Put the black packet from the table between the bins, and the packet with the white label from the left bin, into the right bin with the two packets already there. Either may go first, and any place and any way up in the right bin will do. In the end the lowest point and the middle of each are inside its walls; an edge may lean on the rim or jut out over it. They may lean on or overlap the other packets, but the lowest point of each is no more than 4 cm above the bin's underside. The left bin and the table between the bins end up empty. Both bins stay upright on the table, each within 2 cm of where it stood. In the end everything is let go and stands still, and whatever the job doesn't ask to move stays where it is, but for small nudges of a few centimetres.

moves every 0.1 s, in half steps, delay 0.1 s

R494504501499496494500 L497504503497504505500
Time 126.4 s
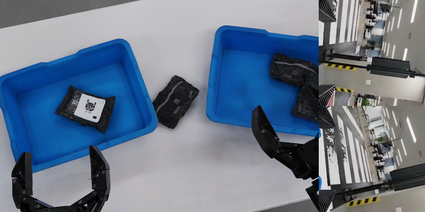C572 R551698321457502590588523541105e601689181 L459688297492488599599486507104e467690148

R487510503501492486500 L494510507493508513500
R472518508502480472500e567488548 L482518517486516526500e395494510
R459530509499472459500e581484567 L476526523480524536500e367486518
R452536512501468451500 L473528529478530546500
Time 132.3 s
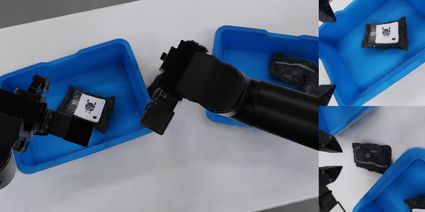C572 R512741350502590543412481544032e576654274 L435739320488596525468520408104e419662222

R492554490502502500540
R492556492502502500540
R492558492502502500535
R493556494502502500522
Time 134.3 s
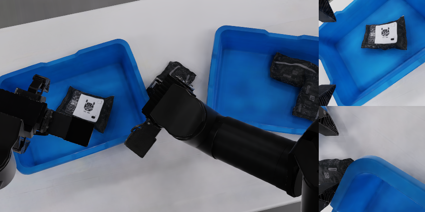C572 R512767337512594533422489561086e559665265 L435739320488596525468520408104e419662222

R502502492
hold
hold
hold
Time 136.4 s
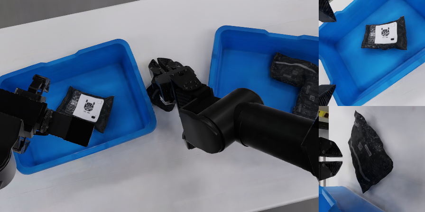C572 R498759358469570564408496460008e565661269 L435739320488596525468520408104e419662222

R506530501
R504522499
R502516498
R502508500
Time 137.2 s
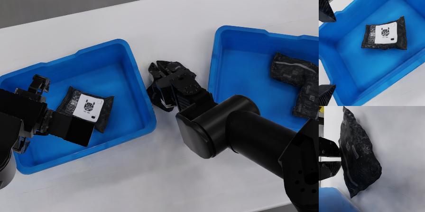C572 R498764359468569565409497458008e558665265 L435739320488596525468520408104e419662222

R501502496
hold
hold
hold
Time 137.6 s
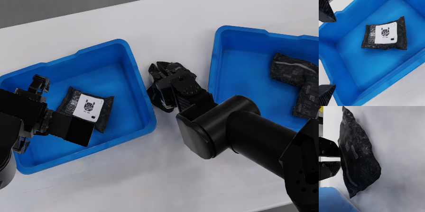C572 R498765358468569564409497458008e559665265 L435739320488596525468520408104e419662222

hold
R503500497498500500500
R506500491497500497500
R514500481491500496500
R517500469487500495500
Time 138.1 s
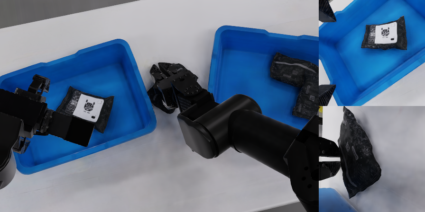C572 R500765357469571563409498458008e561664266 L435739320488596525468520408104e419662222

R522500464485500493500
R519500459485500493500
R518498457485500495500
R518498455485500495500
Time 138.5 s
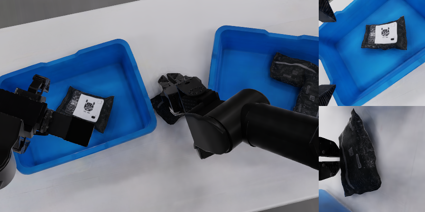C572 R505766349474579556409499459008e570659271 L435739320488596525468520408104e419662222

R517498451485500495500
R514496446485500495500
R515496442487502495500
R513498439487502493500e537500500
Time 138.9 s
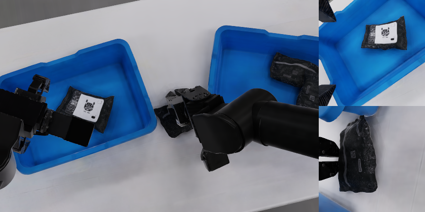C572 R510766339479586547409499460008e577656273 L435739320488596525468520408104e419662222

R513498439487502495500e533502497
R511494441486504497500
R510482453486514499500
R503468466485524501500
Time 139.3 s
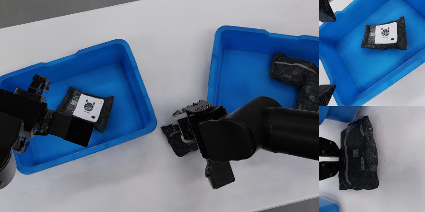C572 R514766327484591539407500463008e584656273 L435739320488596525468520408104e419662222

R498456479486538507507
R497454487486548509507
R498466483483556511522
R496476479483560511518
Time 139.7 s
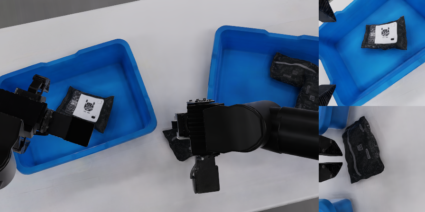C572 R515758323492594533400494494015e588656273 L435739320488596525468520408104e419662222

R500486473481562510531
R500486473481562512523
R500486473481562512533
R500486473481562510523
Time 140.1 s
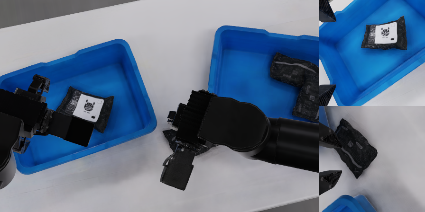C572 R516755318498598522409490540047e589661270 L435739320488596525468520408104e419662222

R498486473481562510532
R494486470481560512523e491536476
R495488474481556512530e491534476
R495490474483554511521
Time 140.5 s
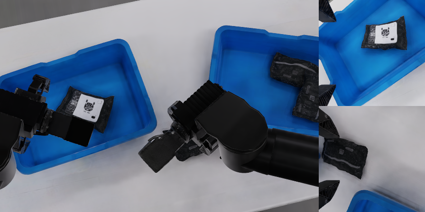C572 R518753313499600509436493577082e588667266 L435739320488596525468520408104e419662222

R496490483488538508518
R493492486492524507510
R497496495495512503505
R495498497
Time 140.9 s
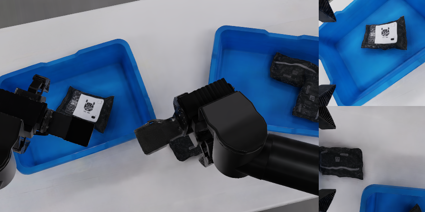C572 R518751310496600502458496591104e587670263 L435739320488596525468520408104e419662222

R496498499
hold
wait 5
R503508503
R507516508500502498500
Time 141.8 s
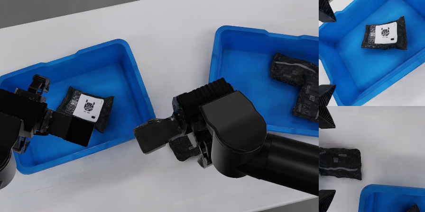C572 R517751310495600501458497591105e586670263 L435739320488596525468520408104e419662222

R513538513499506496495
R515554518499506494495
R519562514497506493493
R516562512497504495495
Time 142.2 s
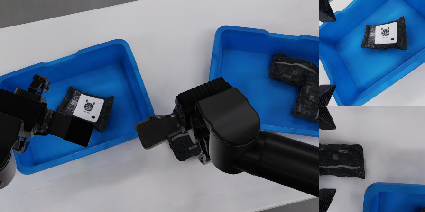C572 R519759313498600501461498592101e583671263 L435739320488596525468520408104e419662222

R513554507
R508544502
R504528499
R503518497
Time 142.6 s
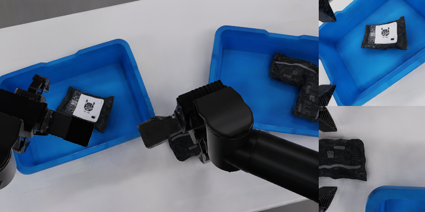C572 R521768314499600500462500593097e578673262 L435739320488596525468520408104e419662222

R502510498500500500460
R500506498500500500460
R500502500500500500460
R500502500500500500460
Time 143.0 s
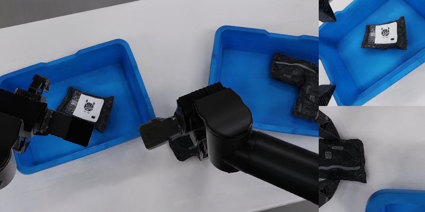C572 R521770314500600500462500593070e577673261 L435739320488596525468520408104e419662222

R502502500500500500460
R502502500500500500460
R502502500500500500460
hold
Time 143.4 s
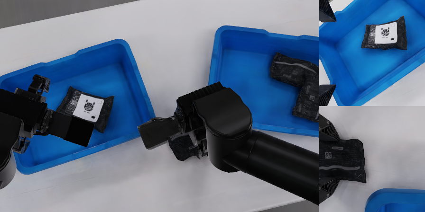C572 R521770314499600500462500593065e577673261 L435739320488596525468520408104e419662222

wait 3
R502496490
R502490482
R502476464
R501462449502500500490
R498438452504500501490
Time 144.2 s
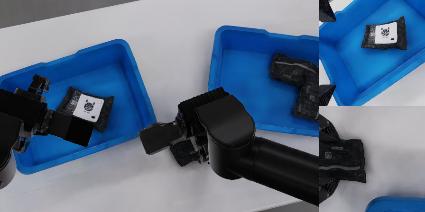C572 R521766309500600500463500593065e582674260 L435739320488596525468520408104e419662222

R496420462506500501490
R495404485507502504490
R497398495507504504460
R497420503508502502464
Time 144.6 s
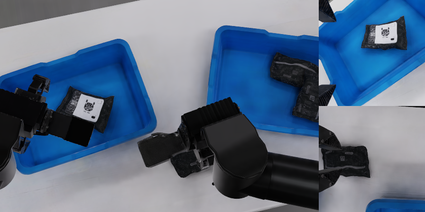C572 R522750303499600504465496594031e590672261 L435739320488596525468520408104e419662222

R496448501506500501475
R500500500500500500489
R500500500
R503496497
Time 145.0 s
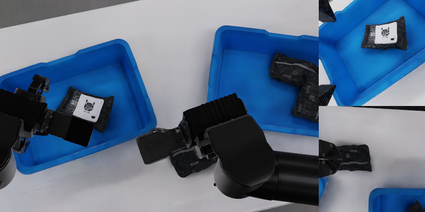C572 R521742303498600506466494594000e592669263 L435739320488596525468520408104e419662222

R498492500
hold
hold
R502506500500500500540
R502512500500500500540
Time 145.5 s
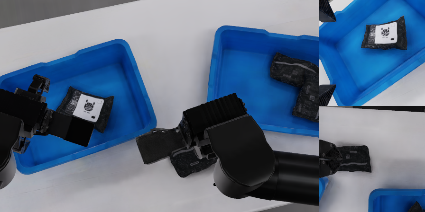C572 R521742303498600506466494594004e591669263 L435739320488596525468520408104e419662222

R504530501498500498540
R503544503497498497540
R503552503496498499540
R503554503496500499540
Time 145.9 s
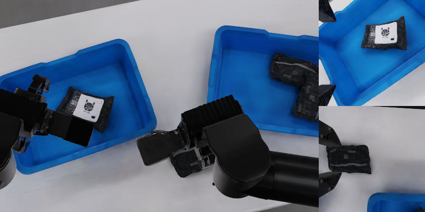C572 R521748304499600505465495593056e590671262 L435739320488596525468520408104e419662222

R504556501494498499534
R504554501494498499521
R505552503496500499510
R502552502
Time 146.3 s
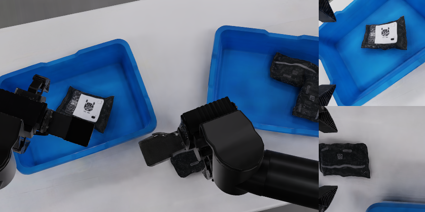C572 R522759304500600502463498593096e587674260 L435739320488596525468520408104e419662222

R502546500
R502542498
R500528498
R500518498
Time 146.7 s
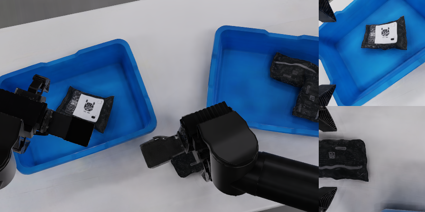C572 R522768305500600501463499593098e585676258 L435739320488596525468520408104e419662222

R498508500498500500460
R498504500498500500460
R500500502500500500460
R500498502500500500460
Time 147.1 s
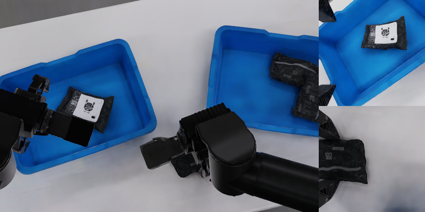C572 R522770304500600500464500593070e584676258 L435739320488596525468520408104e419662222

R500500500500500500460
R500500500500500500460
R500500500500500500460
hold
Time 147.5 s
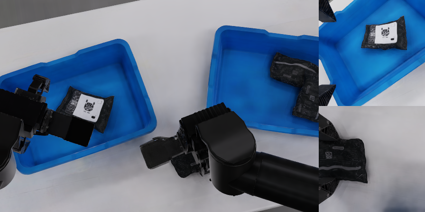C572 R522770305500600500464500593065e584676258 L435739320488596525468520408104e419662222

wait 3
R500488500
R498478500502500500490
R498452502506502501490
R498434498506502501490
R497418497507502504490
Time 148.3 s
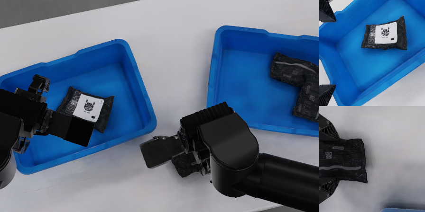C572 R522765304500600501465499594065e586676258 L435739320488596525468520408104e419662222

R495410497507502504490
R495416497507500504490
R495422497507500504490
R498446498
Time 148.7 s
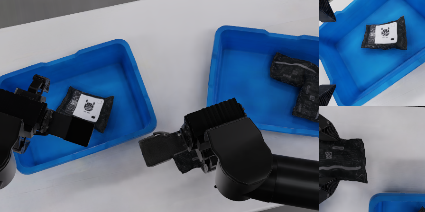C572 R522747303498600507467493594065e591671261 L435739320488596525468520408104e419662222

R496464499504500501490
R500484500
R500494500
hold
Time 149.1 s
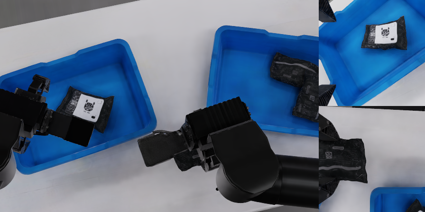C572 R521740303497600509467491594065e593669263 L435739320488596525468520408104e419662222

hold
R514500509
R525500518498500500490
R552498542497502497490
R575500560495502493490
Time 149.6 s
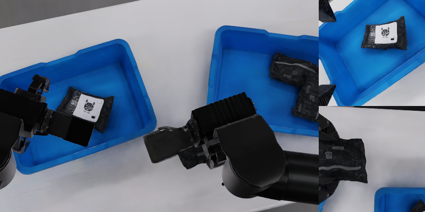C572 R524740304498600508466492594065e595668263 L435739320488596525468520408104e419662222

R595498578496504491490 L504500501
R601496582495502493490 L508500502500502502500
R606496587495502493490 L525502508499504506500
R606496587496504491490 L541504511500506508500
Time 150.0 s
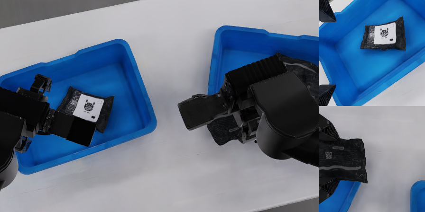C572 R543741319503600502466499594065e602662265 L436739320487596525467520408104e420662223

R599502581496504491490 L560510515500508510500
R596508576495504493490 L564512516497508512500
R575536560 L568518519497510512500
R554560545503502497490 L559524521499508512500
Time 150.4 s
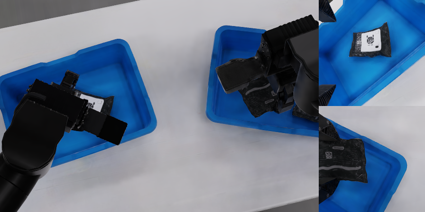C572 R563743334509600499467504594065e603658267 L448741324481595526460517410104e428664229

R523588515505500497490 L551532519499508512500
R510604500506502499490 L543536518498508510500
R502592490 L524528513498504508500
R506572493500500500490 L510520508499502506500
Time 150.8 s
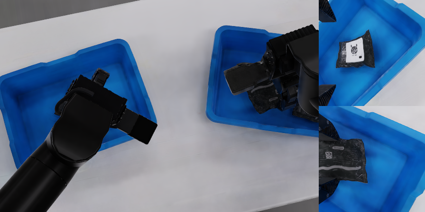C572 R567759339509600503467500595065e598662267 L459747328476593526454513412104e438666235

R502544498 L501510504
R503526495 L500504502
R501516494500500500524
R501510494500500500524
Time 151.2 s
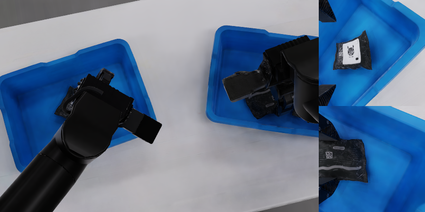C572 R567767339509599504467499595066e593664266 L460749329474593526454512412104e441666236

R501508494498500500521
R500504498500500500509
hold
hold
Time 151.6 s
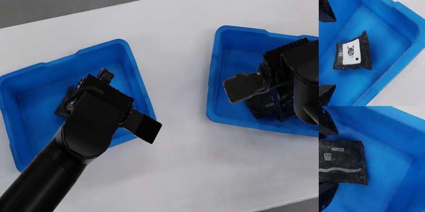C572 R568768338509600504467499595088e593665266 L460749329474593526453512412104e442666237

hold
hold
R502488500 L499514504502500502500
R502474500 L499526506501502504500
R498444502 L496550507501502506495
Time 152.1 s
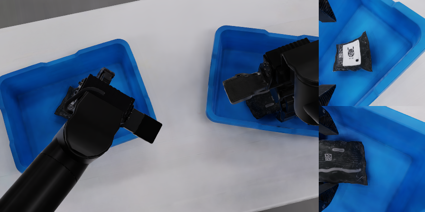C572 R568767338509599504467499595088e594665266 L460750330474593527453512413104e442666237

R495420503 L492568510502502509495
R490412506501504504500 L489570504499502506495
R487416501501508506500 L486560499
R479438493502518517500 L486538499
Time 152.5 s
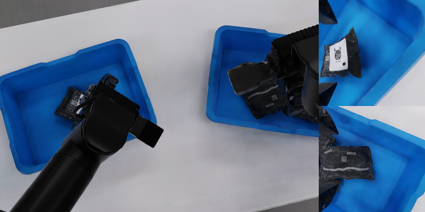C572 R568752338509600503470500595088e603661266 L459762332471591529450512414099e452668239

R472458486503526525500 L492524498
R472478477502532527507 L496510499500498502460
R466484476501536531507 L497504497500498502460
R467486474501538533508 L498500498500498500460
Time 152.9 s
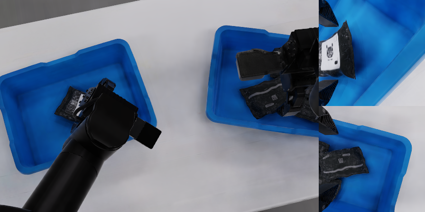C572 R563745334492600504491495599091e610661262 L458766333470591529450511414083e458668240

R470486477501538531505 L498502498500500500460
R469486475501538531506 L498502498500500500460
R469486475501538531500 L497502497500500500460
R473486476501536531506 L497488497498500500460
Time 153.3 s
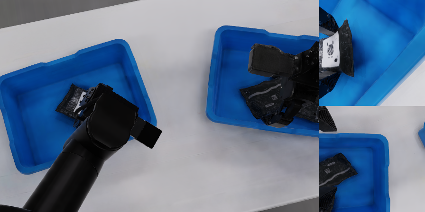C572 R557742329472595511521495598099e615667254 L458766333470591529450511414065e457668240

R474486478502534529500 L499474496498500498490
R479490483502524521500 L504438499497500493490
R484492488501514515500 L510412500498500491490e429472499
R491494496500506508500 L516396503500502492490
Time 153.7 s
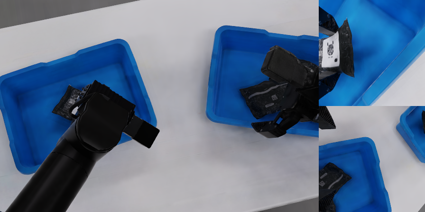C572 R553740326459589519541500591104e617673245 L458759331472592526451509413065e449667239

R496498499 L519398498497504493490
R498498502 L519426498497502493490
R496498501 L512448503
R496498501 L506476499
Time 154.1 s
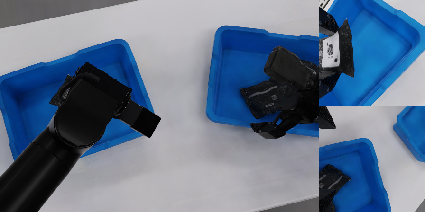C572 R552740325458589519543500591104e617674243 L460742330476594524451509413064e439661239

R496498501 L502490500
L502494502
L500496502
L500496502
L502496502
L500496502
hold
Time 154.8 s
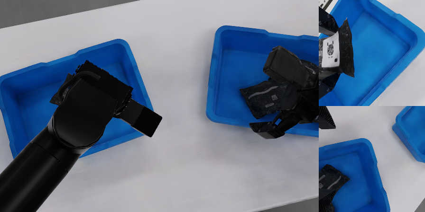C572 R552740325457588519542501591104e616675244 L461740330476594524451510414064e438661239

hold
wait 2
L512500490500502498490
L526500483
L556504461502502498490
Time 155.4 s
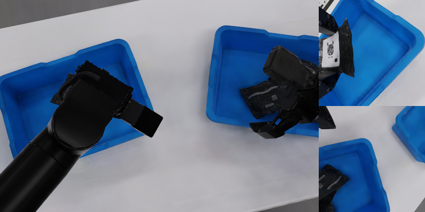C572 R552740325457588519542501591104e616675244 L462740329477594525451511414064e438661238

L578506445504504499490
L599512430502508498490
L604510427502508498490
L613508424503508497490
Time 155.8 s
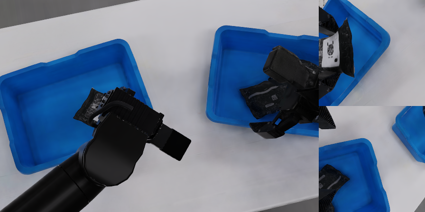C572 R552740325457588519542501591104e616675244 L476740319477593528450513415064e439666235

L615508425503508497490
L610518430502506500490
L604526435502506502490
L587550448499504506490
